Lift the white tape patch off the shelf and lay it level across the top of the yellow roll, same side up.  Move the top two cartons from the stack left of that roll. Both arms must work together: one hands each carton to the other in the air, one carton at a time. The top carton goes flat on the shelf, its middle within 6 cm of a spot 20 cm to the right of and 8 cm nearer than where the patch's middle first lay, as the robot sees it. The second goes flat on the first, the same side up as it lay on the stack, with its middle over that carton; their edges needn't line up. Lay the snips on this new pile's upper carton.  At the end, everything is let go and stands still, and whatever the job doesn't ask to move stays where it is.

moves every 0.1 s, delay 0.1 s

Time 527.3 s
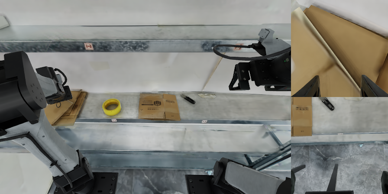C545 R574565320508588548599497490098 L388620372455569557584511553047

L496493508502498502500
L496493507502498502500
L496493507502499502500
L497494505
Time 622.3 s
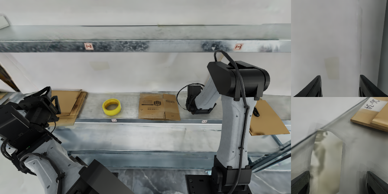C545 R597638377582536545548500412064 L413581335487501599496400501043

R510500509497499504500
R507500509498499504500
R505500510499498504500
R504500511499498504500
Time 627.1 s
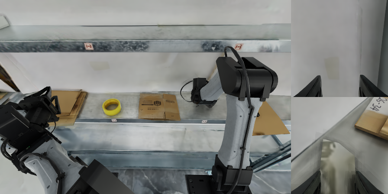C545 R603638382579546540548495412039 L413581335487501599496400501043

R500484504504500499500
R500486503504500499500
R500491502
R500497501
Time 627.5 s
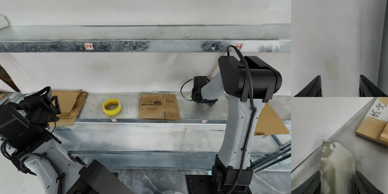C545 R603635383579545542548498412039 L413581335487501599496400501043

hold
hold
hold
hold
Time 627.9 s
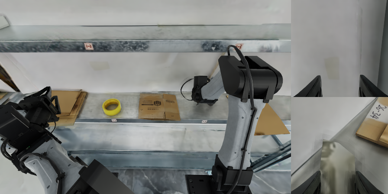C545 R603634383579544542548498412039 L413581335487501599496400501043

hold
R498495492
R495490485
R493483480
R492479480
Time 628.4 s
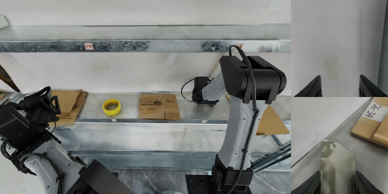C545 R603632379580544542547497412039 L413581335487501599496400501043

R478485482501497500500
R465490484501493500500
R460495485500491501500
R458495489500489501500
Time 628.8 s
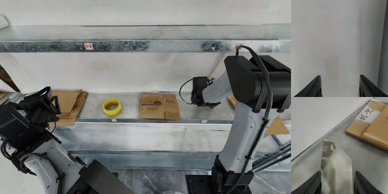C545 R594628373577543547553497416036 L413581335487501599496400501043

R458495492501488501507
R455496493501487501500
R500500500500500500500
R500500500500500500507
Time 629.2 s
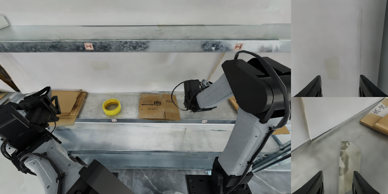C545 R581626371571543556563497423034 L413581335487501599496400501043

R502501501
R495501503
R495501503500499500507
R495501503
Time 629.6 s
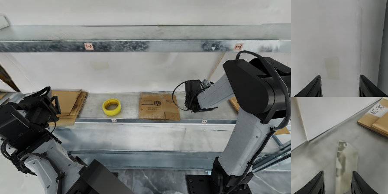C545 R584626370572543554561497421031 L413581335487501599496400501043

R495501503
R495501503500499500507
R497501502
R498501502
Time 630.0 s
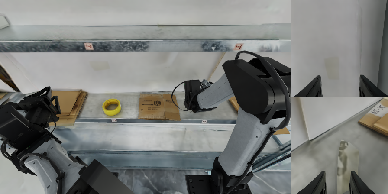C545 R583626370572543555562496421027 L413581335487501599496400501043

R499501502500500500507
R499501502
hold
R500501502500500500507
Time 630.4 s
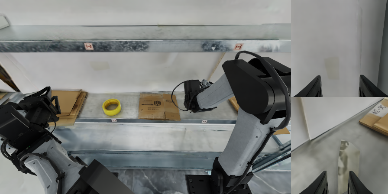C545 R583626370572543555562496421024 L413581335487501599496400501043

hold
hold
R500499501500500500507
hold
